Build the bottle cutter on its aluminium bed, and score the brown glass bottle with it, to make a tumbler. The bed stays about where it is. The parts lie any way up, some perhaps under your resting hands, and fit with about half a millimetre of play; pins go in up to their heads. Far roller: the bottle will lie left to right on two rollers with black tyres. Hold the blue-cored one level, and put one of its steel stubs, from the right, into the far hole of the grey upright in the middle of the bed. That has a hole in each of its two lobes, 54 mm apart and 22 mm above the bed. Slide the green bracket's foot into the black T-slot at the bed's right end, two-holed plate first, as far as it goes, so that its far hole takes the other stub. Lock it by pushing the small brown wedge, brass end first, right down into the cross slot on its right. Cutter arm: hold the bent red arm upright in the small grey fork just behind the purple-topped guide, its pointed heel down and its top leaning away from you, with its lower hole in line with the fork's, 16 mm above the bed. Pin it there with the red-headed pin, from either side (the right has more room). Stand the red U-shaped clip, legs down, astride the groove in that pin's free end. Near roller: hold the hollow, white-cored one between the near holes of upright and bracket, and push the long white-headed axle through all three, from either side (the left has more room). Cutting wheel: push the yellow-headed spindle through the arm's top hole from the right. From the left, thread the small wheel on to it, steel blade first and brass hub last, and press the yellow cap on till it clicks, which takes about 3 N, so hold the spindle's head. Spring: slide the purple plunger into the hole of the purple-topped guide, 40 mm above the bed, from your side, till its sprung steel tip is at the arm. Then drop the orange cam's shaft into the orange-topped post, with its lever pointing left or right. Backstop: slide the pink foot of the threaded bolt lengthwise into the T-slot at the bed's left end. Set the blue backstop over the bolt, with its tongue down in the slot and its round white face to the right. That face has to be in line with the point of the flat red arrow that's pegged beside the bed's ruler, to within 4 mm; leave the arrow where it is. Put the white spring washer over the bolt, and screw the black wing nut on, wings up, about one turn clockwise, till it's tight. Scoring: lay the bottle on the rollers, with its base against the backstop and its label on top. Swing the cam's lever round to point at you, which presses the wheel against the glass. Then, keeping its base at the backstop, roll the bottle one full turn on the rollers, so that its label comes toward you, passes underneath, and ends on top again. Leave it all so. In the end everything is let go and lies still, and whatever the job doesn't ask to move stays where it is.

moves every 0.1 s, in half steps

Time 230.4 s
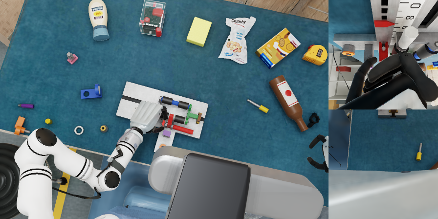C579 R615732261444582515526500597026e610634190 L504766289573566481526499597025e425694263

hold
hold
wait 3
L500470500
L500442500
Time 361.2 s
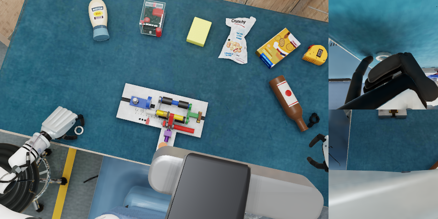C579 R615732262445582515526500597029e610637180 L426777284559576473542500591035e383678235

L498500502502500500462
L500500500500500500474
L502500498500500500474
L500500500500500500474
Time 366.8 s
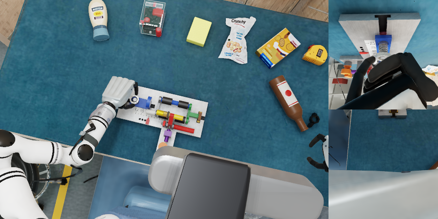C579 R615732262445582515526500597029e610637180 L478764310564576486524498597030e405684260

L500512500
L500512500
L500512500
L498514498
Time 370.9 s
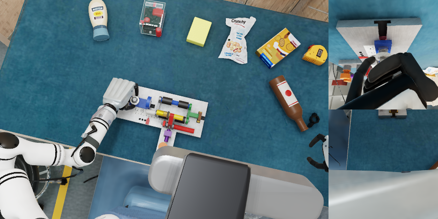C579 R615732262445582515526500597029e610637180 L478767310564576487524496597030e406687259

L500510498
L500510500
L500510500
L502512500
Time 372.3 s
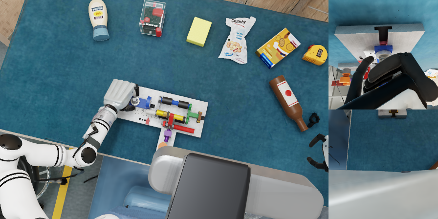C579 R615732262445582515526500597029e610637180 L478770310564576487524496597039e406688258

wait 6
L500466500
L500430500
L501410506
L501414504
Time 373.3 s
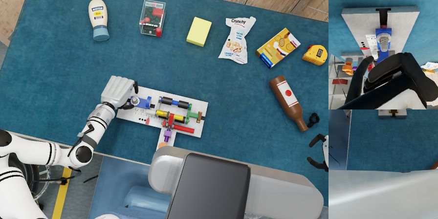C579 R615732262445582515526500597029e610637180 L478757309563576487524497597039e404680261

L500418502
L499416504
L499416504
L501416504
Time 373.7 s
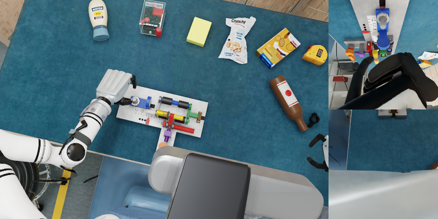C579 R615732262445582515526500597029e610637180 L478741309564576487524497597039e402668263

L500450502
L500482502
hold
hold
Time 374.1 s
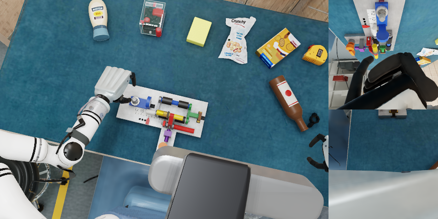C579 R615732262445582515526500597029e610637180 L478737310564576487524496597039e401663263

hold
L482500504500496502500e493498495
L437504513499486506500e473498479
L378510524501470512500e452498457
L329516523499458516500e438498440
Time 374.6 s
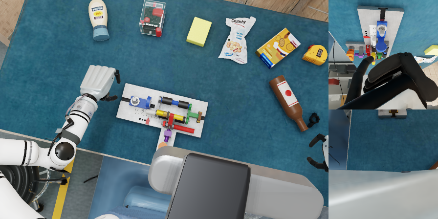C579 R615732262445582515526500597029e610637180 L462738312560580496511497599040e395662257

L301516506496454521500e433494426
L291514488495452524500e438490419
L308510472495456524500e449488425
L347506465496466519500e464488438
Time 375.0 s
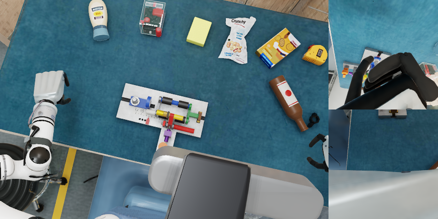C579 R615732262445582515526500597029e610637180 L423741309545589509481500598040e384661243

L406500473497478513500e479492460
L463498488499492504500e492496483
L496498499
hold
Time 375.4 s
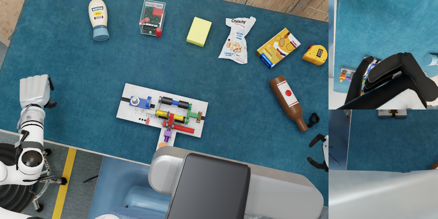C579 R615732262445582515526500597029e610637180 L415741307541590511475500597040e381659239

hold
hold
L501498494
L504494489
L511484475
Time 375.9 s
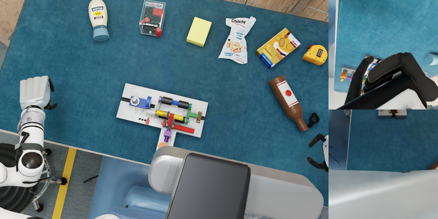C579 R615732262445582515526500597029e610637180 L415740305542590511474500597040e381659239

L514480468
L508488480
L501496494
hold
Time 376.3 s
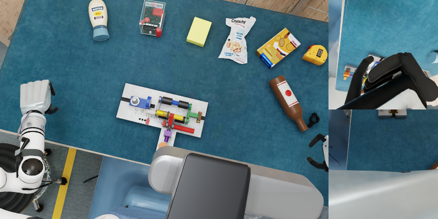C579 R615732262445582515526500597029e611638180 L417738302542590511475500597040e381659238

hold
hold
R518514517500502498540
R536528533500504498540
R544538542498506498528
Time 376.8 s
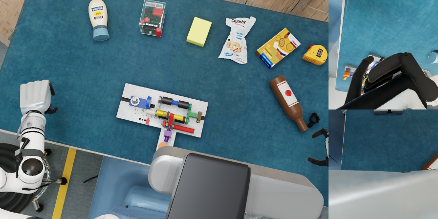C579 R620735266446583516528500596064e612641183 L417738302541590511475500597040e381659238

R544542544498506498511
R544540544500508498507
R528526527
R528528527498506498500
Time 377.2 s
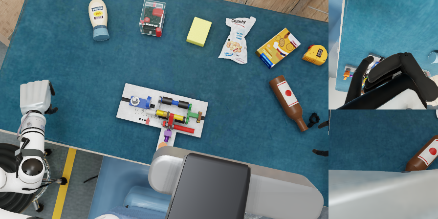C579 R627742273448583518532500595069e614649188 L417738302541590511475500597040e381659238

R537534537497506497500
R545540546499508496500
R529528529500506498500
R529530529498506498500
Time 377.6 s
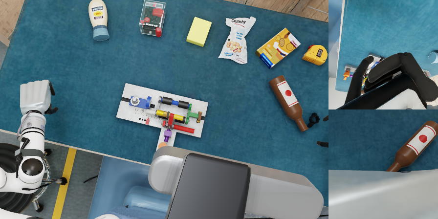C579 R635748280451585519537500593069e615657194 L417738302541590511475500597040e381659238

R537536537497508497500
R542540544499508496500
R527528529
R523532522497504497500
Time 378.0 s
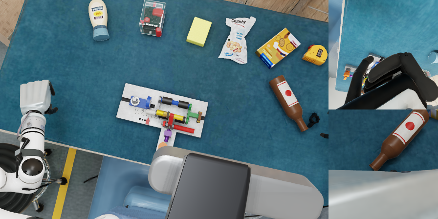C579 R642754287453586521541500591069e614665201 L417738302541590511475500597040e381659238

R523538522
R519538522500504498500
R518532517
R511522514
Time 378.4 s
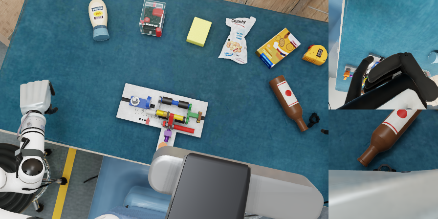C579 R646760291454586522543500590069e611672206 L417738302541590511475500597040e381659238

R504520507
R499518504
R495520503
R495518503
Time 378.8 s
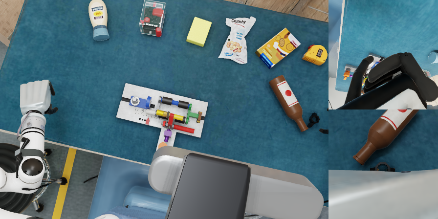C579 R646764291455586522543500590069e610676208 L417738302541590511475500597040e381659238

R495516503
R495514503
R497512503
R497508503
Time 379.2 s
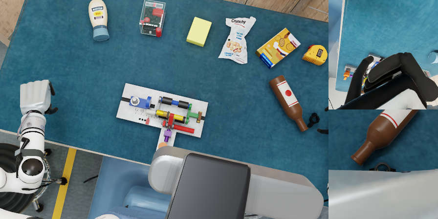C579 R645766292455586522543500590069e609678209 L417738302541590511475500597040e381659238

R498504500
hold
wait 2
R493514504
R485526505498502500500
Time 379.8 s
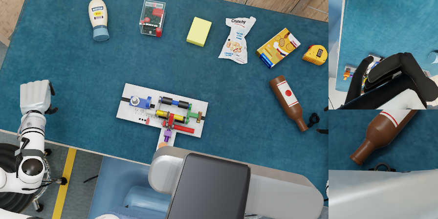C579 R645768292455587522543500590069e608679209 L417738302541590511475500597040e381659238

R485522505
R487516507
R489516506
R489518504
